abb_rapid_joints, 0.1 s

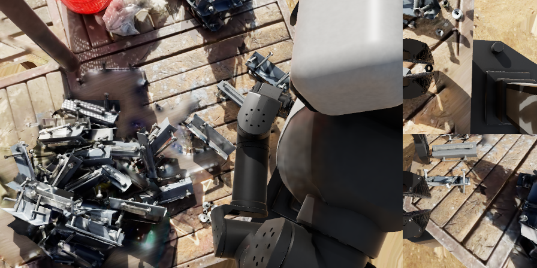R joints -28 -93 82 -105 -110 29 11, 157 -361 118, 4 50 -86, -18 -85 -50, 18. L joints -11 10 -71 -87 -75 -20 -78, 92 -101 20, -17 -10 -98, -3 100 -9, 12. Camera 171 210 1165, 7 -15 -99, -90 -45 0
T_ROB_R: MoveAbsJ [-28.3,-92.9,82.4,-105.0,-109.8,29.4,11.4], vmax, fine, tool0;
T_ROB_R: g_MoveTo 17.8;
T_ROB_L: MoveAbsJ [-10.8,9.9,-70.7,-87.4,-74.5,-19.5,-78.0], vmax, fine, tool0;
T_ROB_L: g_MoveTo 11.9;

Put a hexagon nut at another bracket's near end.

T_ROB_R: g_MoveTo 17.9;
T_ROB_L: MoveAbsJ [-11.7,9.7,-72.3,-86.8,-74.1,-17.6,-77.3], vmax, fine, tool0;
T_ROB_L: g_MoveTo 24.0;
